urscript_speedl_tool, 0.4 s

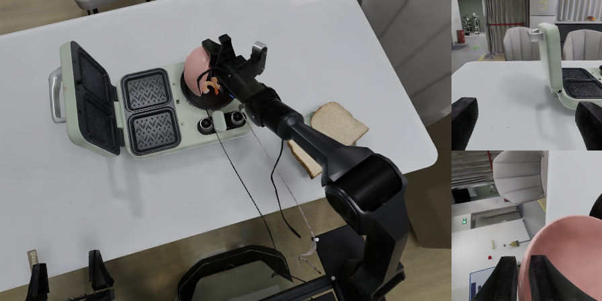R -46 581 443, -55 21 81, -1 97 -25, 8. L -304 581 -39, -23 4 97, 97 4 23, 83. Camera 763, -1 95 31, 100 1 0

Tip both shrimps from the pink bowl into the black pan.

speedl(in_tool([0.015, 0.008, -0.001, 0.09, -0.01, 0.42]), a=5) # right
rq_move(255) # right
speedl(in_tool([0.000, 0.000, 0.000, 0.00, 0.00, 0.00]), a=5) # left
rq_move(0) # left
